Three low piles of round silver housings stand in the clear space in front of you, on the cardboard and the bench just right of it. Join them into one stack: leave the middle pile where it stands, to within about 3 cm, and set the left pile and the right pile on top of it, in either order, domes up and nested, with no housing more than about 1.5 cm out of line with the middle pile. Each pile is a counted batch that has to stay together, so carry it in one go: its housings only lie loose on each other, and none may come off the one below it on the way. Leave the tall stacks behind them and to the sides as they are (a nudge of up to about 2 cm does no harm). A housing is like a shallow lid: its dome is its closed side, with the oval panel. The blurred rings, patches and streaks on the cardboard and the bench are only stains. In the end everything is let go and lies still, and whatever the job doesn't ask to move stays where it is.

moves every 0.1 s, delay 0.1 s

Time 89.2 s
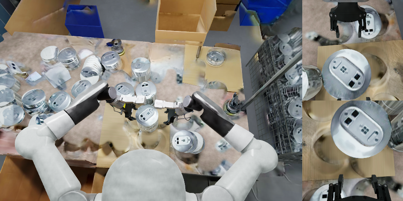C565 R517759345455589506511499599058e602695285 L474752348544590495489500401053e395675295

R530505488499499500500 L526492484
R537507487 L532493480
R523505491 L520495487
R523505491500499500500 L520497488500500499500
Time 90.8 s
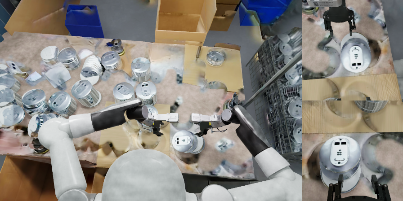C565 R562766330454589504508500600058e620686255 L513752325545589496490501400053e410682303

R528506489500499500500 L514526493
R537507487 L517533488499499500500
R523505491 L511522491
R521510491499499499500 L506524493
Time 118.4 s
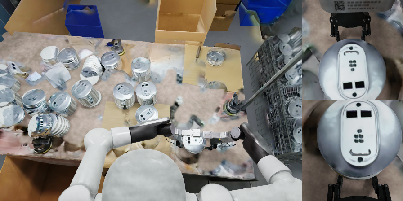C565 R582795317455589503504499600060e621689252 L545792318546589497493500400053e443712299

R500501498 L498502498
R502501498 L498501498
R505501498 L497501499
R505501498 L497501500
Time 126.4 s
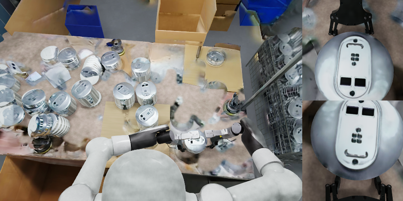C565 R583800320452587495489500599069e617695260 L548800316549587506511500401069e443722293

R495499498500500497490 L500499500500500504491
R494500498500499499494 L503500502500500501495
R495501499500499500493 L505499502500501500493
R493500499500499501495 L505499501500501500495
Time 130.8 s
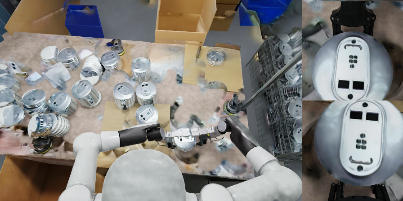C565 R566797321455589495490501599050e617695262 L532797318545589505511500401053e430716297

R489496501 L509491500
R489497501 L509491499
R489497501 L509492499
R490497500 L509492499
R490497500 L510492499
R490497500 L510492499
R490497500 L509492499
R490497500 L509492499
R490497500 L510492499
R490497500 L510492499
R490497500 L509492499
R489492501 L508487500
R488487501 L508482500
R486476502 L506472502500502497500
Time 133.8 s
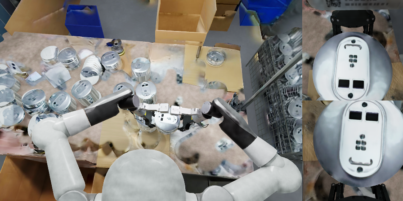C565 R534751334455589504512501599050e614688270 L500751338545589495489500401052e406676301

R459494515 L478493510499502497500
R461494514502498502500 L480493509499502497500
R461493514502498502500 L481494509500502498500
R460493515 L479494510500503498500
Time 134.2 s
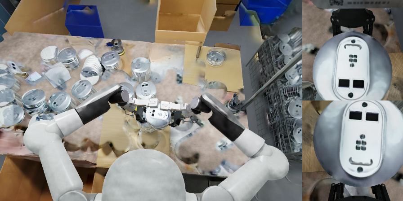C565 R522751340455589504512501599050e607690280 L489751344545589495489500401052e400675298

R462493514501498502500 L482494509500502498500
R464499513 L483499508
R466504512 L485503508500502498500
R474503507 L494502503499502497500
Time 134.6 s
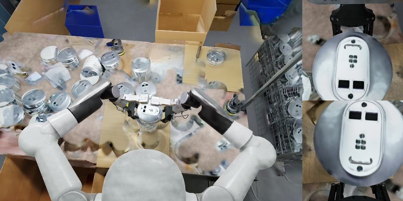C565 R511752346455589504512501599050e599692288 L477752350545589496489501401052e397675296

R483507502 L503506498499503497500
R487511501 L506510497499503498500
R489508500 L508506495499503498500
R492504499 L511503495500502498500
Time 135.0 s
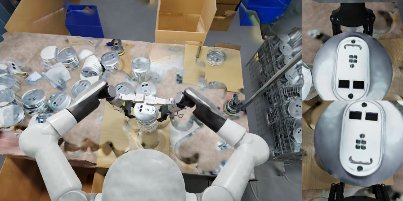C565 R507756348455589504512501599050e595695291 L473757352545589495489500401052e397676296

R493503499 L512502495500502497500
R495504499501499501500 L509503495499502498500
R496503501 L506502497
R496501501 L507500497
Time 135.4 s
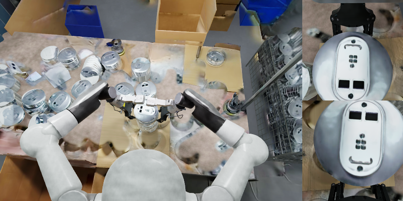C565 R507759348455589505512501599050e595696291 L473759352545589495489500401051e397678296

R498500501501500500500 L504499498500501500514
R501501501 L502499499
L501498500501501500496
R503500501500500500508 L497497501
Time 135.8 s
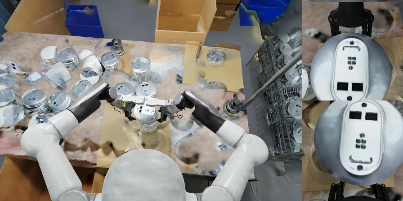C565 R507759348455589505512500599050e595696291 L473760352545589495488500401062e397678296

R506499500500501499508 L495496500
R508498500500501499506 L495496500500500500505
R505499500 L497497501500500500507
R502500500 L499497501500501500505
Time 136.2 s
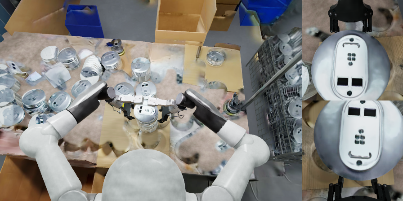C565 R509759348455589505512501599057e596696290 L472759352545589495488500401056e396678296

L500498501
L501498501
L502498501
L501498501
L501498501
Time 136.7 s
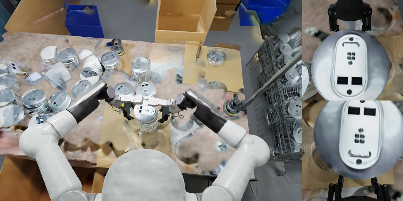C565 R509759348455589505512500599057e596695290 L471759352545589494488500401059e396677296

hold
hold
hold
R506497500501500502511 L494496500500500498511
R513495499501500504511 L488494501500500496511
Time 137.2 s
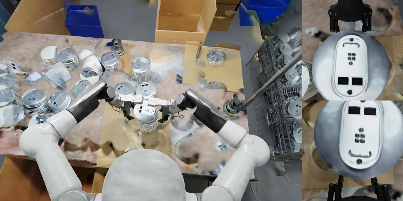C565 R509759348455589505512500599059e597695290 L471759352545589494487500401060e396677296

R521486499500500503508 L479485503500499497507
R525478497 L475477503
R522467500 L477468504
R519463501 L481464504
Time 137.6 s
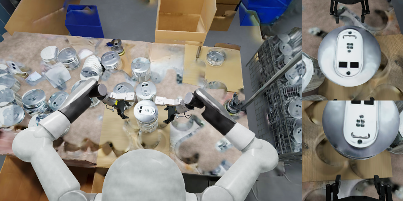C565 R517753346452588505511501599068e602692285 L463752353548588494487500401069e392675292

R513469501 L487470503
R510476501 L490477503
R505488500 L495489501e499489498
R502495501 L498495501e501492499
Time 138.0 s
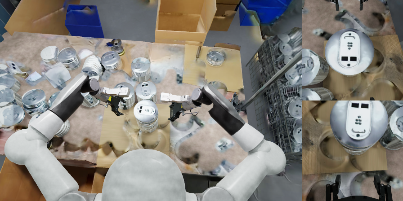C565 R522742346452588505512500599068e605688283 L458742353548587494487500401069e389671290

hold
hold
hold
hold
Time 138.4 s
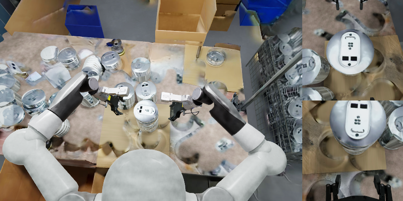C565 R523742346452588506512500599068e606687283 L458741354548588494488500401069e389669290

hold
hold
hold
hold
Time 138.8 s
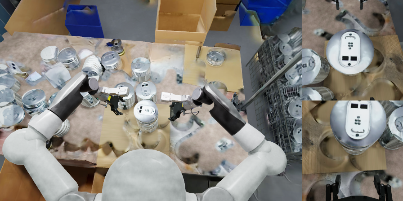C565 R523742346452588506512500599068e606687283 L458741354548588494488500401069e389669290

hold
hold
hold
hold
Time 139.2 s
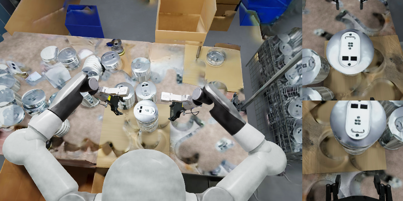C565 R523741346452588506512500599068e606687283 L458741354548588494488500401069e389669290

hold
hold
hold
hold
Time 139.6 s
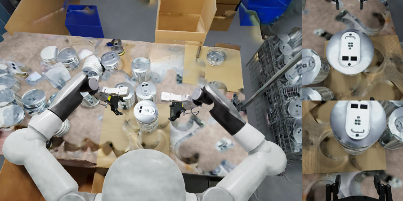C565 R523741346452588506512500599068e606687283 L458741354548588494488500401069e389669290

done
